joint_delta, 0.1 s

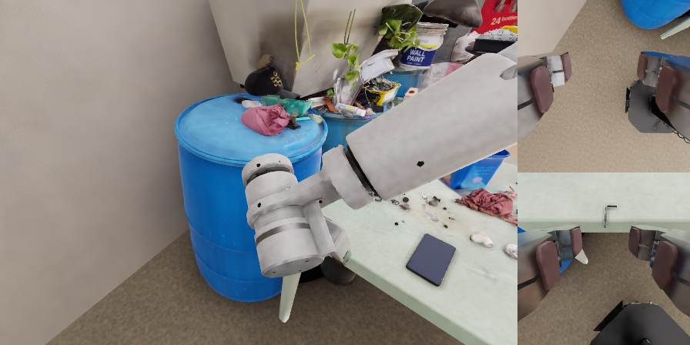R joints 28 108 143 89 99 -75 -39, 493 -184 29, 40 -39 -83, -71 -70 -1, 76. L joints -80 22 18 -103 54 -124 136, 267 511 272, 30 -2 -96, 0 -100 2, 102. Torso joints 24. Base. Camera 56 -1 578, 83 0 -56, 0 -100 0

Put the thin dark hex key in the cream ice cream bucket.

R490504503502483484509499 B500500500
